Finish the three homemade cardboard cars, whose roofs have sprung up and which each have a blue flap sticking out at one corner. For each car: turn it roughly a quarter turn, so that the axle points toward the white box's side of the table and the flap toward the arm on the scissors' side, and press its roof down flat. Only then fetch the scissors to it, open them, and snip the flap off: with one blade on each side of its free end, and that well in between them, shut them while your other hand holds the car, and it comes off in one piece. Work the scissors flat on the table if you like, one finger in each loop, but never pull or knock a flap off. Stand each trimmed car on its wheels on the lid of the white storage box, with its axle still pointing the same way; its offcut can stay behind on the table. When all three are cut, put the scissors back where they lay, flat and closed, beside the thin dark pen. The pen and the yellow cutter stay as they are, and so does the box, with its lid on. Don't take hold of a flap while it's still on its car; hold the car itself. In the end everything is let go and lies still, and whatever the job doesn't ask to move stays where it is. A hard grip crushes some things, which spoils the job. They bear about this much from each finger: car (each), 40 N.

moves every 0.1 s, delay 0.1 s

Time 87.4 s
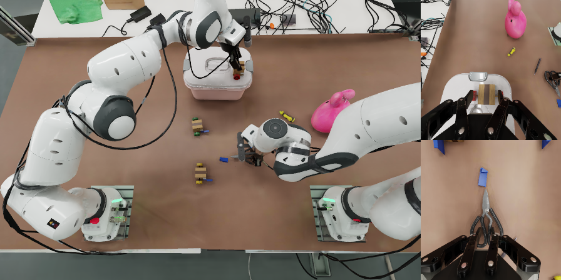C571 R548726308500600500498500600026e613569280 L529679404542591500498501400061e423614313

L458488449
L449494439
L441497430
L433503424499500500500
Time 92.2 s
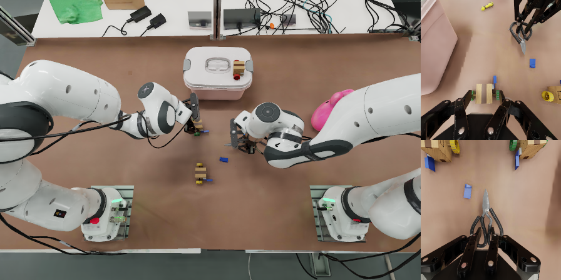C571 R539719324499600503496497600026e613571283 L480718346541591505512500401067e400576291

R460527564496492498490 L507512506
R465533556497492498490 L507512506
R471536548498493498490 L508512506
R482530532499494498490 L508512505
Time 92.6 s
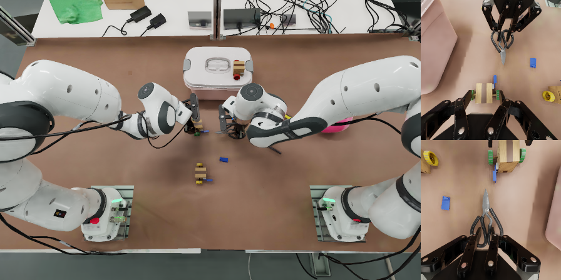C571 R528723340498600501492499600026e607579294 L479719346541591505512500401067e400576292

R490523520499494497490 L508512505
R497515511499495497490 L508512505
R500509507500495497490 L508512505
R502507505500495497490 L508511505500499499460
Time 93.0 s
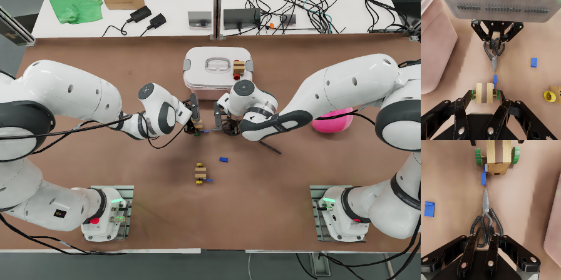C571 R524728346498600500491500600026e603585301 L479720346541591506512501401067e400576292

R503508504500495497490 L508509504499499499460
R503509504500495497490 L506504504499499499460
R503510504500495497490 L503500503500500499460
R503510504500495497490 L500495500500500500460
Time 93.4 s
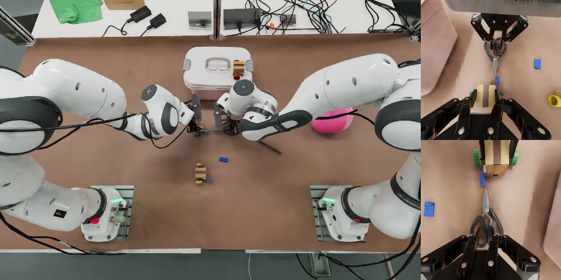C571 R524728346498600500491500600026e603585301 L481722347542591506513500401044e401579295

R503510504500496497490 L498495499500500500460
R503510504500496497490 L498495499500500500460
R502510504500496497490 L498495499
R501509504500496498490 L498495499
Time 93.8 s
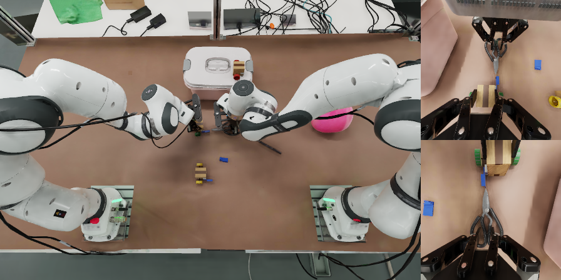C571 R524729346499600500490500599026e603586301 L482722348542591506514500401043e401579296

R500507503 L498495499
R500504502500499499514 L498495499
R500501501500500500512 L498495499
R500498500500500500512 L498495499
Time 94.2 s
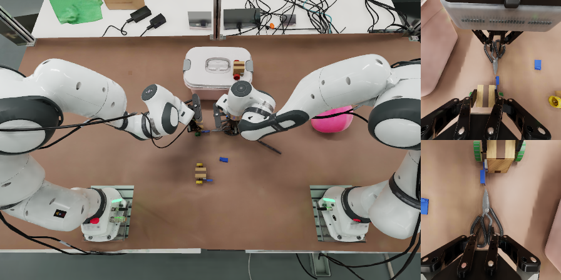C571 R524731347500600500487500599029e602587302 L482722347542591506514500401043e401579296

R501498499500500500505 L498495499
R502499498 L497495499
R502499498 L497495499
R502499498 L497496498
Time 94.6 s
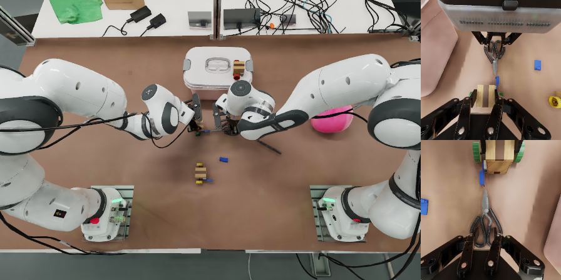C571 R524731347500600500487500599038e602588302 L482721348542591506514500401043e401579295

R502499498 L497498497
R501499499 L496500496
R501499499 L496501496
R501499499 L497501497
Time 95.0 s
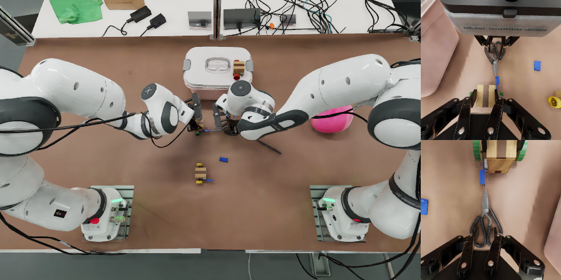C571 R524731347500600500487500599038e602588302 L482721348542590506514500401043e401578295

R501499499 L498500498
R501499499
R501499499
R501499499
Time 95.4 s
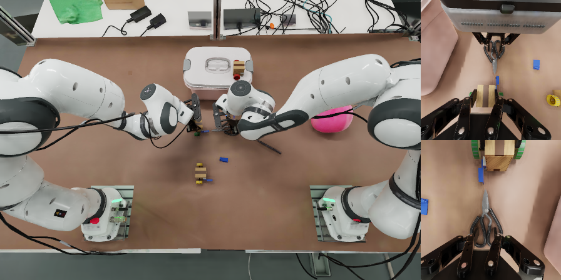C571 R524731347500600500487500599038e602588302 L481721347542591506514500401043e401578294

R501499499
R501499499
R501500499500500500506
R501501499500500500506
R501502499500500500512
R501503499500500500506
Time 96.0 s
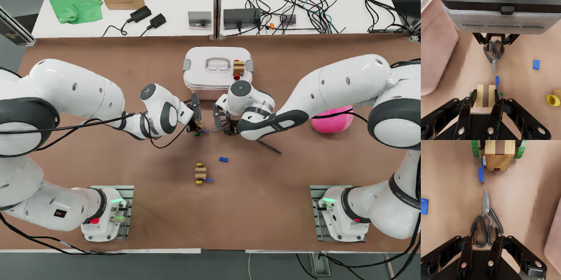C571 R524731347500600500487500599044e602588302 L481721347542591506514500401043e401578294

R500504499500500500512
R500505500500500500506
R500505500500500500505
R500505500
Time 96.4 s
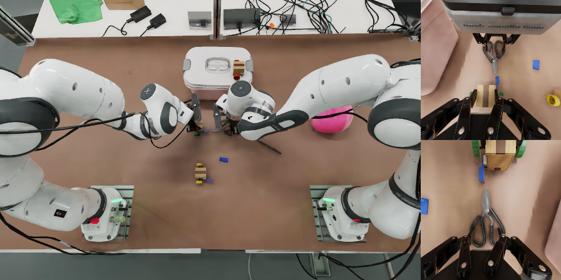C571 R524731347501600500487501599056e602588302 L481721347542591506514500401043e401578294

R500505500
R500505500
R500504500
R500504500
R499504500
R498504501
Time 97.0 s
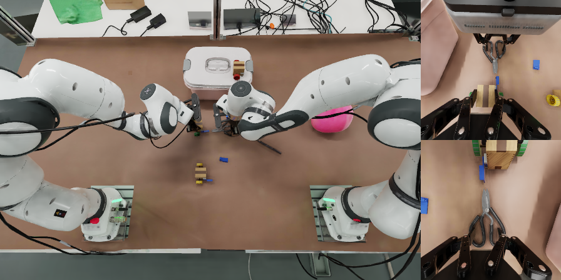C571 R525732347501600499487501599056e602588302 L481721347542591506514500401043e401578294

R498503501
R497503501
R497502501
R497501502
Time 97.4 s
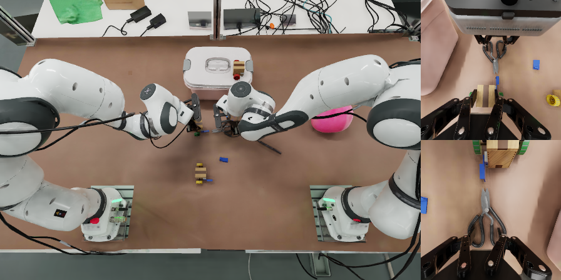C571 R525732346501600499487501599056e602588303 L481721347542591506514500401043e401578294

R498500502
R498500502
R498500502
R498500502
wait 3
R499501501500500500507
R499502501500500500507
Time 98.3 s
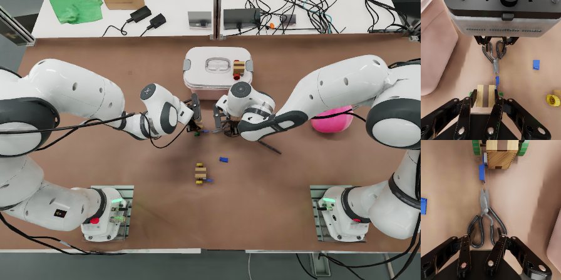C571 R524732347500600500486500599056e602588303 L481721347542591506514500401043e401578294

R500502500500501500513
R500502500500501500507
R500503499500501500513
R500503499500500500507
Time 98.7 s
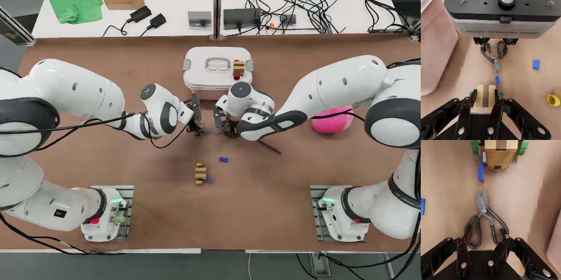C571 R524733347500600500487500599069e601589303 L481721347542591506514500401043e401578294

R500504499500500500514
R501504499500501500506
R501503499500501500506
hold
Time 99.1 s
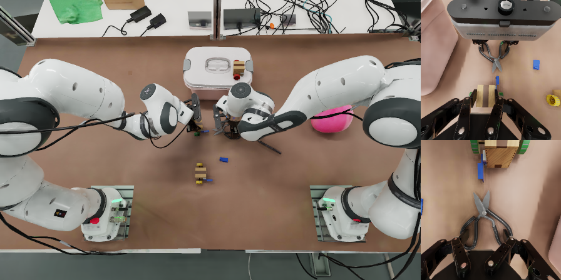C571 R524734347500600500486500599083e601589304 L481721347542591506514500401043e401578294

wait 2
R501496499 L501500500
R501492499 L502499499
R501492499 L505498498
R501492499 L508496497
R501492499 L509495497
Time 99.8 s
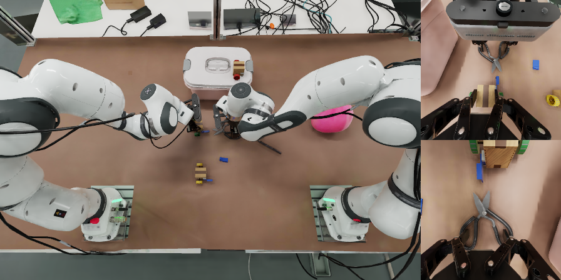C571 R524734347500600500486500599083e601589304 L482721347542591506513500401043e401578294

R501492499 L509494497
R501492499 L508495500
R501493498 L507497502
R502494497 L507498505
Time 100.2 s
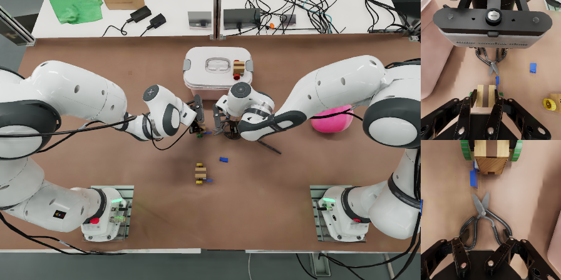C571 R524734348500600500487500599083e601589304 L485720345543590505513499401043e402578293

R503496496 L508500507
R503498496 L508501507
R503500496 L509503507
R503500497 L507504506
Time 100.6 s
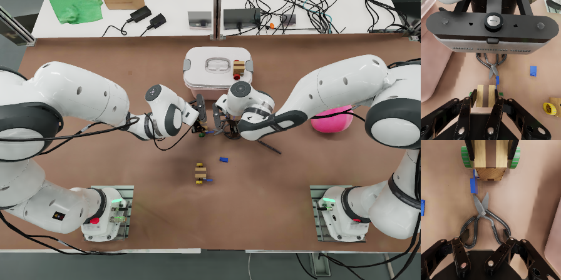C571 R524732348500600500487500599083e601588303 L487719345543590506514500401043e403578293

R503501497 L506505506
R502500498 L504506506
L504507506
L504508506
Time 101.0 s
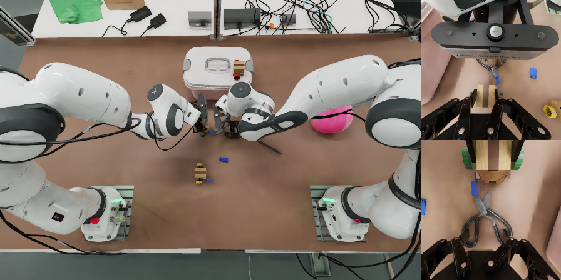C571 R524732347501600500487500599083e601588303 L489718345543590506514500401043e404578292

L504508506
L504509506
L504509507
L504509507
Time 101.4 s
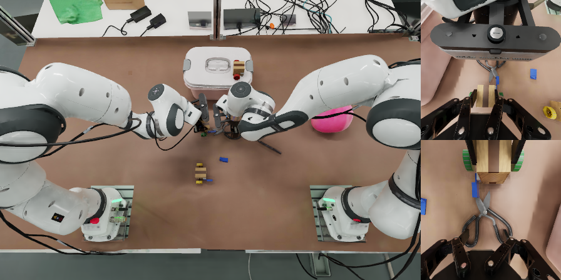C571 R524732347500600500487500599083e602588303 L490718346543590506514500401043e405578292

L503510506
L503511506
L502513506
L502513506
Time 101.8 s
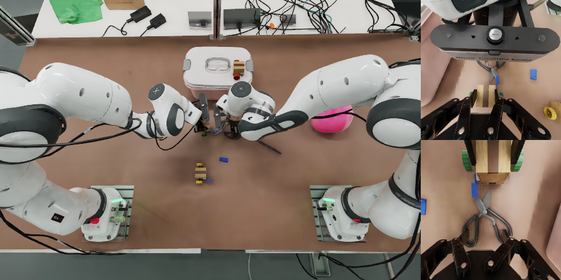C571 R525732347500600500488500599083e602588303 L490718346543590506514500401043e405578292

L502512505
L503509505
L502507505
L502506505
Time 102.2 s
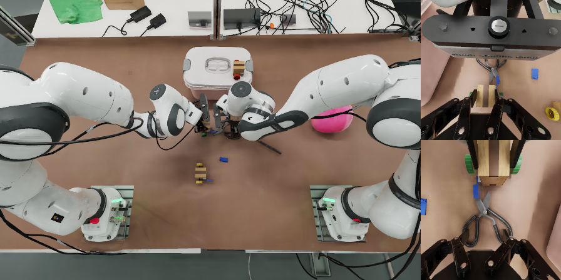C571 R524732347500600500487500599083e602588303 L490720346542590505514499401043e405579294

L501506505
L501505504
L501504503
L501502502
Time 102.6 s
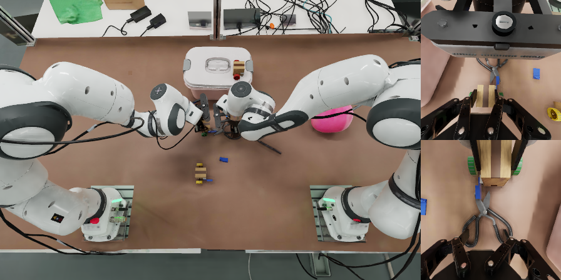C571 R524732347500600500488500599083e602588303 L490721347542591505513500401043e406580294

hold
hold
hold
hold
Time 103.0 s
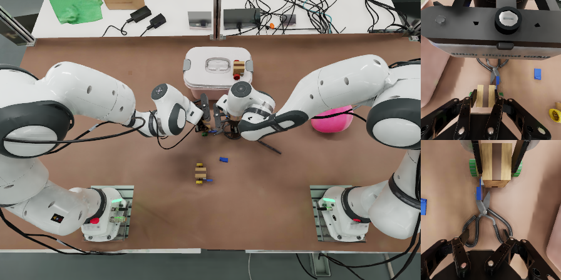C571 R524732347500600500488500599083e602588303 L491721347542591505513500401043e406580295

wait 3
L499500499
L499501499
L499502499
L499502499
L499502499
L499502499
L499502499
L499502499
L499502499
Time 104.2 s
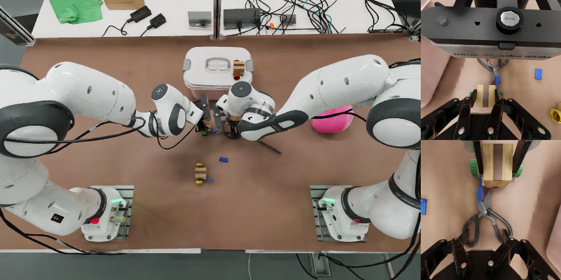C571 R524732347500600500487500599083e602588303 L491721348542591506514500401043e406580295

hold
hold
hold
hold
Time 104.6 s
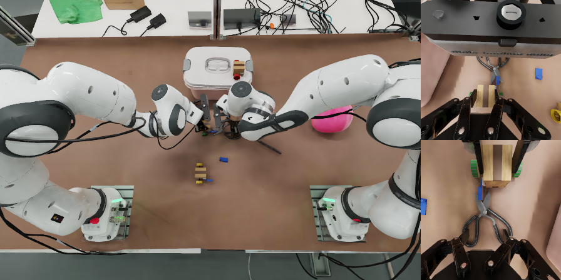C571 R524732347500600500487500599083e602588303 L490722347542591506514500401043e406581295

hold
R500501500500500500485
R500501500500500500485
R500500500500500500479
R500499500500500500493
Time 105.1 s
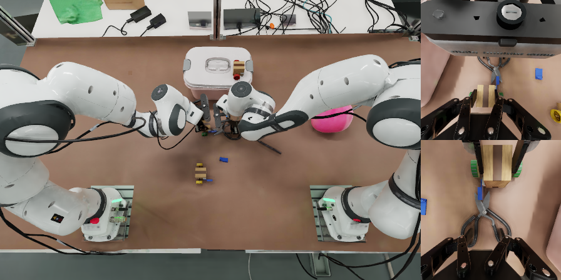C571 R524732347500600500487500599067e602588303 L490722348542591506514500401043e406581295

R500498500500500500487
R500498500500500500493
R500497500500500500487
R501497499500500499492
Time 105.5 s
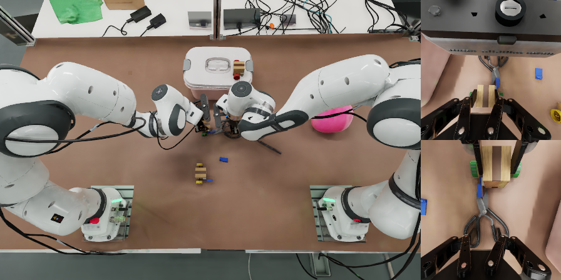C571 R524732347500600500487500599054e602588303 L490722347542591506514500401043e406581295

R501497499500500499485
R501497499500500499492
R501496499500500499483
R502497500500500499491
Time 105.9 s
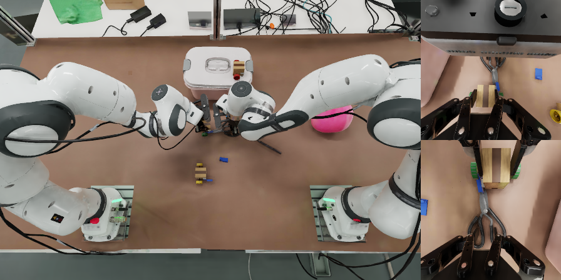C571 R524732347500600500487500599038e602588303 L491722347542591506514500401043e406581295

R502497500500500499480
R500498500500500500485 L501499498
R499498499500500500469 L502499497
R499498499500500500470 L502499497
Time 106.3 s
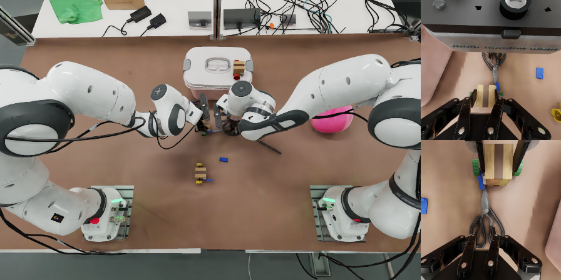C571 R525731347500600500487500599030e602588303 L490722348542591506514500401043e406581296

R499498499500500500470 L502499497
R499498499 L502499497
R498498500 L502499497
R498498500 L502499498
R498498501 L501499498
R498498501 L501499499
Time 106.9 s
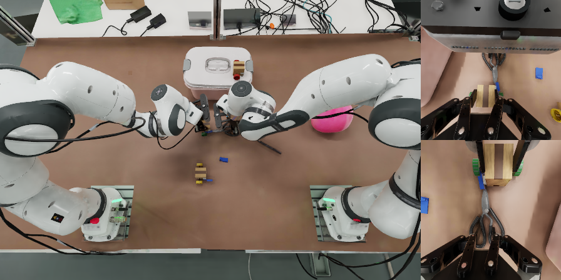C571 R525731347501600499487501599030e602587302 L490722348542591506514500401043e406581296

R497498501
R497498501
R497498501
R500498502
R502498502
R506496503
R510493503
R510489504 L500495500
R508485503501500501474 L500492500
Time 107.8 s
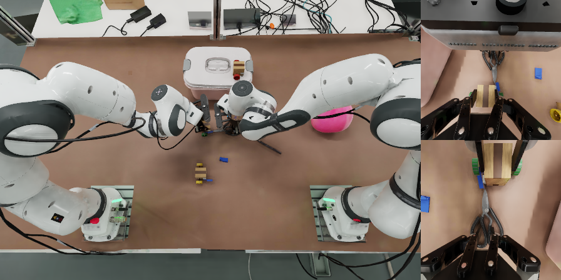C571 R526730347500600499487501599026e603587302 L491722347542591506513500401043e406581295

R510490500500499500474 L497483503
R512496498500499499474 L495475505
R512501497 L493474506
R511504497 L492476506
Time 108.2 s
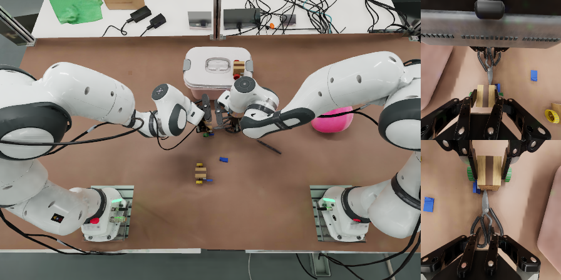C571 R525726348499600501487499599026e605584301 L493719346543590505512499401043e406579294

R509505497 L490484506
R509505497 L490491505
R508504498 L489497505501498503490
R506503499 L488500505500498503490
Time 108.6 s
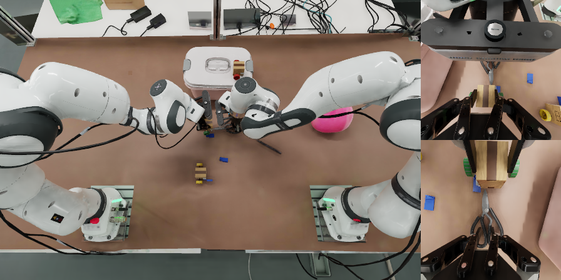C571 R527726347499600500487500599026e605584300 L494713346544590505512499401043e404577290

R504501501 L487501506500498503490
R502500501 L487500506
L489499505
L493498502
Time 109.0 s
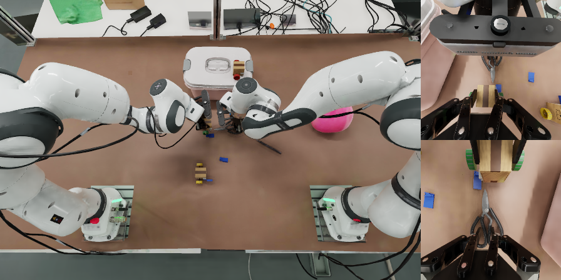C571 R528727347500600500487500599026e605584301 L492714347542590505513499401043e405576290

L497498500
hold
hold
hold
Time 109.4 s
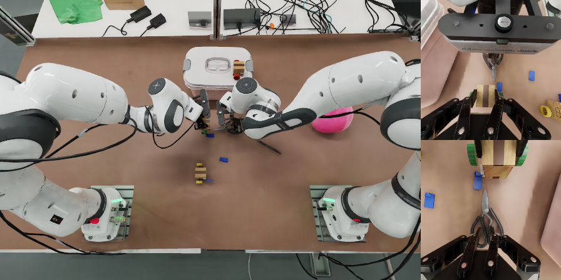C571 R528727347500600500487500599026e605584301 L490713347541591506514500401043e404576289

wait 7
L501495501
L501488501
L501470501
L501453501
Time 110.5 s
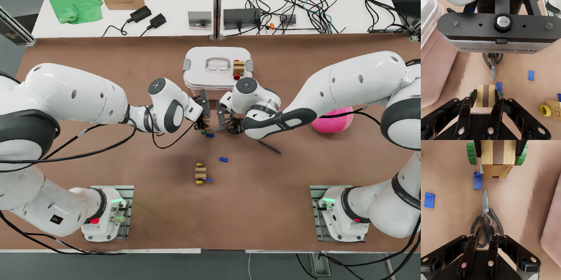C571 R528727347500600500487500599026e605584301 L490712347541591505513500401043e404575287

L501438501
L500429500
L499427499
L499428498
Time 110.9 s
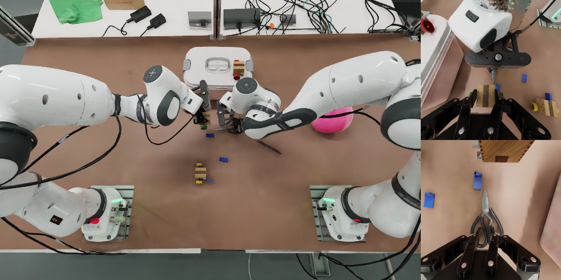C571 R528727347500600500486500599026e605584301 L491697348541591505513499401043e399570279

L499431498
L500433499
L501433509
L502433519501501499490
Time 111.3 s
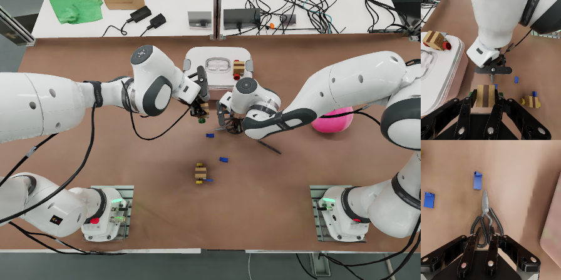C571 R528727347500600500486500599026e605584301 L490676347541591505514500401043e392565266

L501433538501502499490
L500433553500503498490
L500437566500504498490
L501440573500504498490
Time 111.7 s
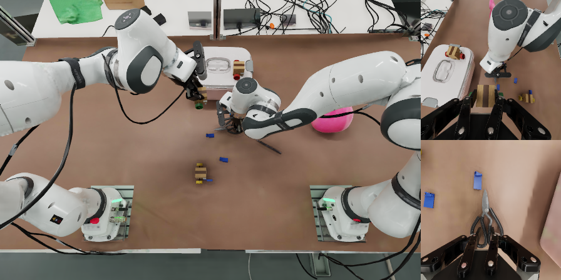C571 R528727347500600500486500599026e605584301 L487656355540591506513501401043e389563263

L505457577500506498490
L510473579499507498490
L512491581499507498490
L513502583498507498490
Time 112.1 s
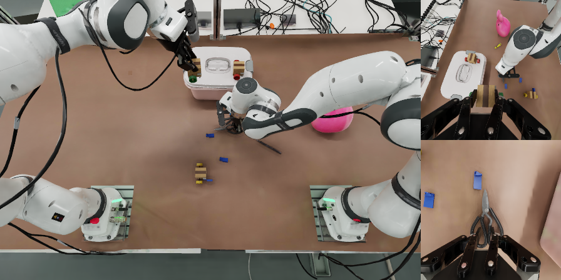C571 R528727347500600500486500599026e605584301 L483640373540591506511501401043e390565271

L513507583499507498490
L511506583499508498490
L510510583500508497490
L509514583500507497490
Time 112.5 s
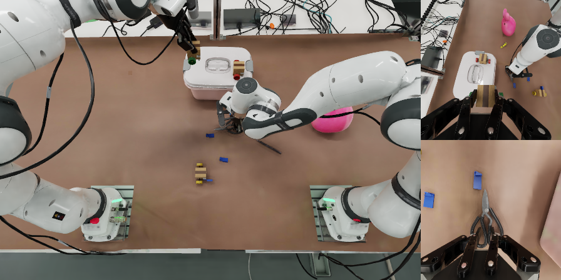C571 R528727347500600500486500599026e605584301 L482641393539592503507500400043e395573288

L509527583500507496490
L509539583500507496490
L509549574500507496490
L510554565500506496490
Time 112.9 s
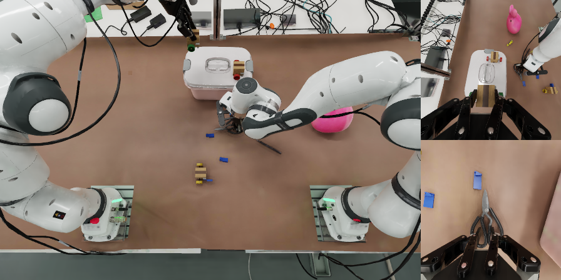C571 R528727347500600500487500599026e605584301 L480647413539592501503499400043e399586306

L510555547501505496490
L510553532502504496490
L509550519502503496490
L508548514503503496490
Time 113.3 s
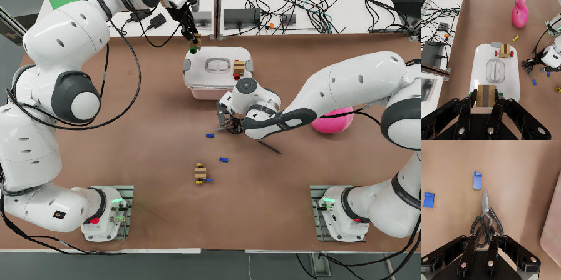C571 R528727347500600500487500599026e605584301 L481664425539592498501498400043e403602317

L507545510503503496490
L507545507502502496490
L506537506502502496490
L506528506502502496490
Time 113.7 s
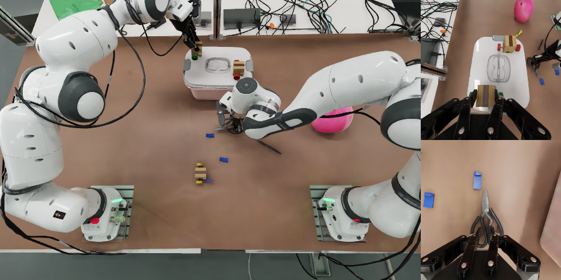C571 R528727347500600500487500599026e605584301 L481676426539592499500498400043e404605319

L506519506502502496490
L506514506502502496490
L506511507502502496490
L506510507502502496490
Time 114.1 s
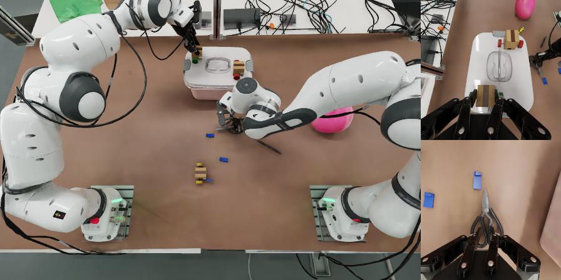C571 R528727347500600500487500599026e605584301 L481681426539592499500498400043e404606319

L506509507502502496490
L506509507502502495490
L506509507502502495490
L506509507502502496490
L506508505501501496490
L506505503500501496490
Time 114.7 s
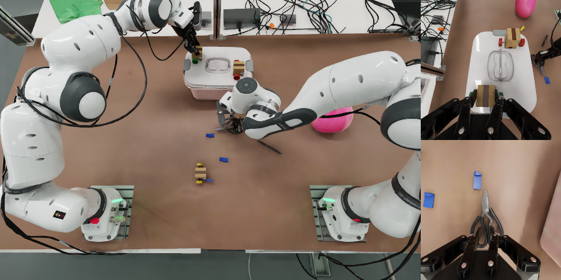C571 R528727347500600500487500599026e605584301 L481682427539592500499500400043e404606320

L505501502499500496490
L504500501
L504500501
L503500501
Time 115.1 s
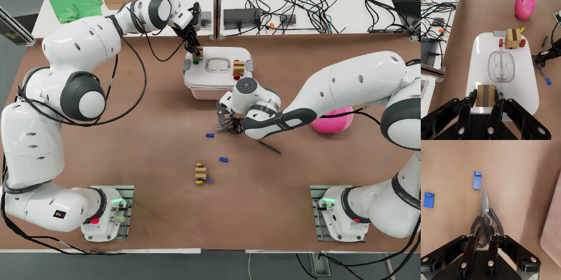C571 R528727347500600500487500599026e605584301 L482683427542591499499500400043e403607320

L503499501
L502499501
hold
hold
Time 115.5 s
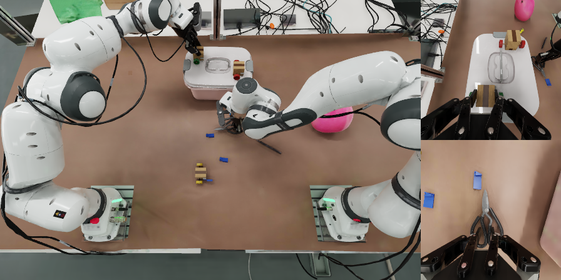C571 R528727347500600500487500599026e605584301 L482683427542591499499500400043e403607320

hold
hold
hold
hold
